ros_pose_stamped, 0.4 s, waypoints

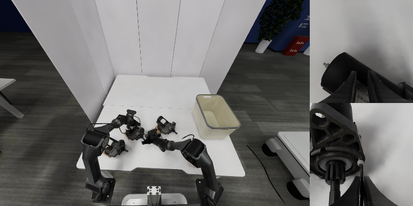R 354 82 59, 56 60 -58, 58 -78 -24, 3. L 443 202 96, 47 -11 -88, -23 -97 -1, 13. Camera -99 9 913, 69 3 -72, 5 -100 2
right_pose: {position: {x: 0.3537, y: 0.0823, z: 0.0588}, orientation: {x: -0.859, y: -0.224, z: -0.391, w: 0.245}}
right_gripper: {position: 0.0032}
left_pose: {position: {x: 0.4432, y: 0.2024, z: 0.0957}, orientation: {x: 0.962, y: -0.115, z: 0.248, w: 0.026}}
left_gripper: {position: 0.0133}

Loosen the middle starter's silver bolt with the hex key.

right_pose: {position: {x: 0.3591, y: 0.0782, z: 0.0597}, orientation: {x: -0.775, y: -0.428, z: -0.450, w: 0.116}}
right_gripper: {position: 0.0000}
left_pose: {position: {x: 0.4386, y: 0.2035, z: 0.0889}, orientation: {x: 0.965, y: -0.110, z: 0.235, w: 0.026}}
left_gripper: {position: 0.0124}
